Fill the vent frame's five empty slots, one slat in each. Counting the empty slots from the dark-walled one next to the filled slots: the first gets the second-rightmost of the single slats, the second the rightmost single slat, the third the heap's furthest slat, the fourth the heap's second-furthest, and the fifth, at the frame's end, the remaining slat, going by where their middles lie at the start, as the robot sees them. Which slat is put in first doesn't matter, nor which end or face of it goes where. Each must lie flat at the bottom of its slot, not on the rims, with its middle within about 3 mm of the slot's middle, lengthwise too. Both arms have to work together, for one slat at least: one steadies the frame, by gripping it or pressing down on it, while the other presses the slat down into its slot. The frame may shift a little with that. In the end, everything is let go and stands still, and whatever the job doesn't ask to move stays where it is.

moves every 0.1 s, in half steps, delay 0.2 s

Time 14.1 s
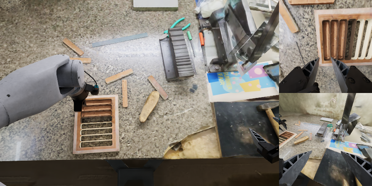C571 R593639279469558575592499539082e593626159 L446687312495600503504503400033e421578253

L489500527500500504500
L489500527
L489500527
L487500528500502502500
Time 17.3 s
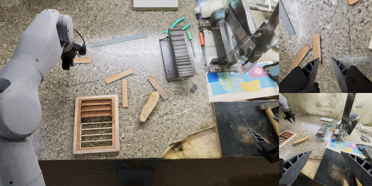C571 R593639279469558575592499539082e593626159 L429686353487599508500509400033e433601274

L497502510
L497502510
L497502508
L497502508
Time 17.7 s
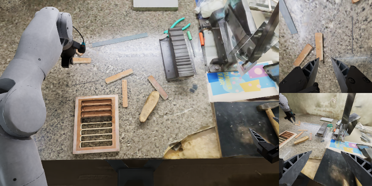C571 R593639279469558575592499539082e593626159 L428686356487599509500509400033e434603275

L497500508
L497500508
L499502508
L499502510
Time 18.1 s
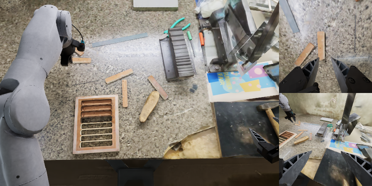C571 R593639279469558575592499539082e593626159 L427685357487599509500509400033e435606276

L499502510
L499502508
L499502508
L501500508500502502500
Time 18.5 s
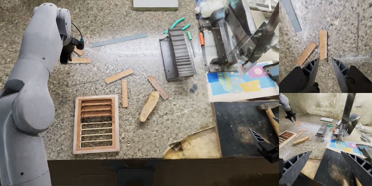C571 R593639279469558575592499539082e593626159 L426685359487599509500509400033e436609277

L503502506
hold
hold
hold
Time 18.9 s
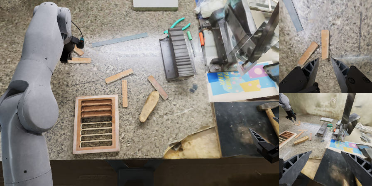C571 R593639279469558575592499539082e593626159 L426686360486599509499509400033e437612278

hold
L500512502
L500524502
L502530502
L502528502
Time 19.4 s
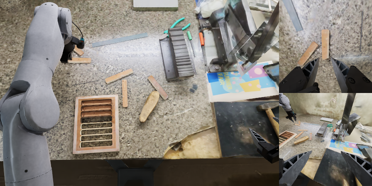C571 R593639279469558575592499539082e593626159 L426688361486599509499509400033e437613279

L500530502
L500520500
L500516500
L500516502
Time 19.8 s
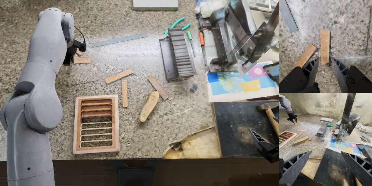C571 R593639279469558575592499539082e593626159 L426693361486599509499509400033e437617279

L500516500
L502510500
L500504500500500500476
L500502500500500500476
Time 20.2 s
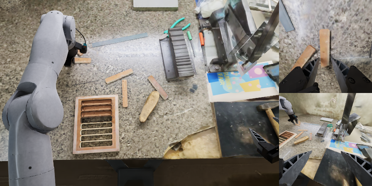C571 R593639279469558575592499539082e593626159 L426695361486599509499509400033e438618279

L500502502500500500487
L500502502500500500493
L502502500500500500493
L502502498500500498493
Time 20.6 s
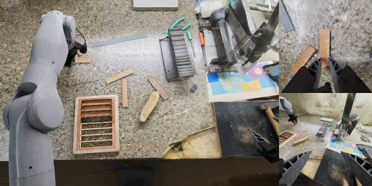C571 R593639279469558575592499539082e593626159 L426695361486599509499509400017e438618280

L502488498
L500472500
L502446502
L502430504
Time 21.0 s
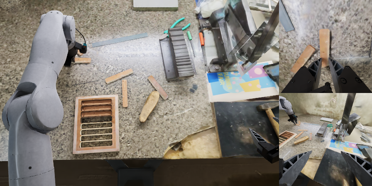C571 R593639279469558575592499539082e593626159 L426693360486599508499508400017e437616279

L507412493
L510404483
L511408469
L512420461
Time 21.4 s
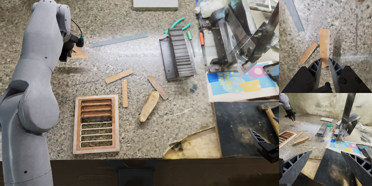C571 R593639279469558575592499539082e593626159 L427680359486599508499508400017e437609277

L507454475
L501482494e507478491
Le510494499
hold
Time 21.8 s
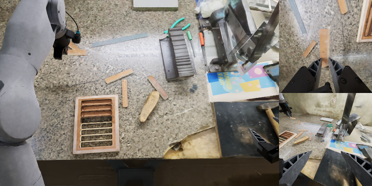C571 R593639279469558575592499539082e593626159 L429668354487599509499508400017e435595272

hold
hold
hold
hold
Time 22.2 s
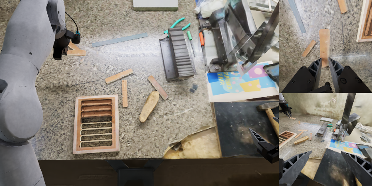C571 R593639279469558575592499539082e593626159 L428668354486599509499508400017e436595272

hold
L504500500e500498498
L512506495500500498490e500494496
L521512490501498494490e497488492
L530518483501498492490e495482488
L536520474499496490490e492478485
L547524467499496488490e490476483
L552528458499494488490e488472479
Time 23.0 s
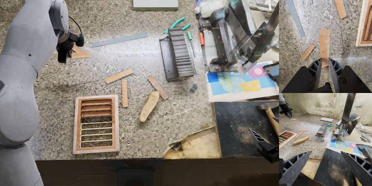C571 R593639279469558575592499539082e593626159 L433671351490599509501509400017e435592270

L559530446497494488490e487468475
L560528436497494488490e487466471
L559528426497494490490e485464467
L555526414495496492490e484464465
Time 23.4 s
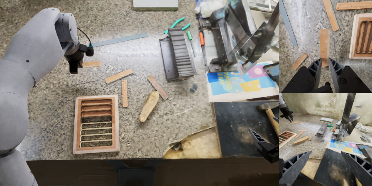C571 R593639279469558575592499539082e593626159 L446678341499600508507508401017e433585265

L552526404495496494490e484466463
L546524397494496499490e484466461
L539522387494498501490e486468461
L530520384494498503490e486470461
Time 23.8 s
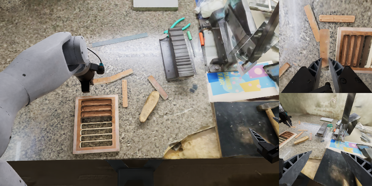C571 R593639279469558575592499539082e593626159 L456683322502600505512505401017e430578258

L518518382493500507490e486472461
L510516384495502509490e486476463
L503514389495504511490e486478463
L495510396495504511490e489482467
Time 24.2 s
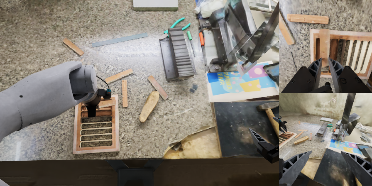C571 R593639279469558575592499539082e593626159 L460688299497600502513502401017e428573250

L492508406497504510490e489484469
L488506419497506510490e491486473
L487504435497506508490e494490479
L489502453499504506490e494492483
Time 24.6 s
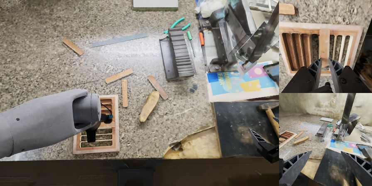C571 R593639279469558575592499539082e593626159 L457690280489599499510500400017e426570245

L495500472e495496490
L501498490e498498496
hold
hold
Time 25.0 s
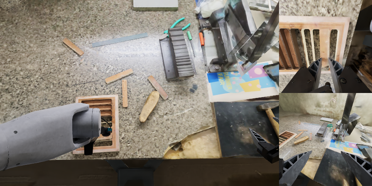C571 R593639279469558575592499539082e593626159 L456690273486599499508500400017e425568242

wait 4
L498504500
L498508500
L498508500
L498506498e518494500
L498506500e522492500
L496504500500500502514
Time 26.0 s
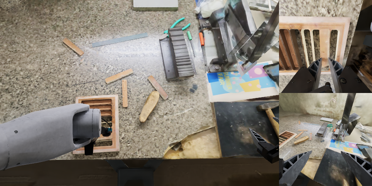C571 R593639279469558575592499539082e593626159 L456691273487599499508500400017e425569242

L498502500500500502507
hold
hold
hold
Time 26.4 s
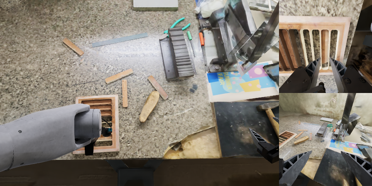C571 R593639279469558575592499539082e593626159 L456692273486599499508500400024e428568242

hold
hold
L500484502500500500511
L502466502500500500511
L503474506502500500506
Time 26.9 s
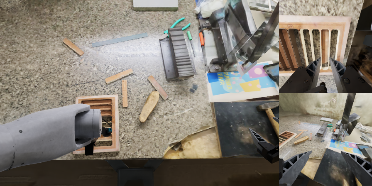C571 R593639279469558575592499539082e593626159 L456691273486599498508499400028e428567242

L501490506
hold
hold
L502500504500502498500e498500500
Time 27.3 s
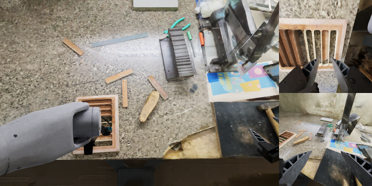C571 R593639279469558575592499539082e593626159 L456688273486599499508500400034e428566239

L510498519502506498500e503502508
L520498538504510498500e512504517
L534496555504514496500e521508528
L545496568503520494500e526512536
L556496579503524494500e533516543
